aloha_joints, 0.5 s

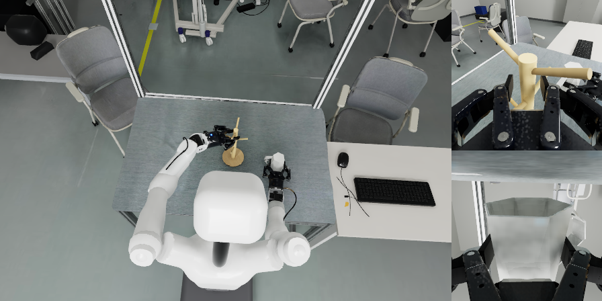R joints -17 5 -9 -47 -86 1 26, 519 -293 70, 99 -12 -4, 12 99 -3, 73. L joints -55 3 -48 -44 -50 -37 -12, 576 -61 235, 44 -85 -30, -89 -46 -1, 44. Camera -153 -2 1362, 49 -1 -87, 2 -100 3
[-0.961, 0.048, -0.839, -0.772, -0.876, -0.645, -0.214, 0.49, -0.292, 0.079, -0.161, -0.818, -1.499, 0.020, 0.451, 0.82]

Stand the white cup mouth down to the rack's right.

[-0.961, 0.048, -0.839, -0.772, -0.876, -0.645, -0.214, 0.50, -0.328, 0.078, -0.171, -0.730, -1.517, 0.033, 0.518, 0.36]
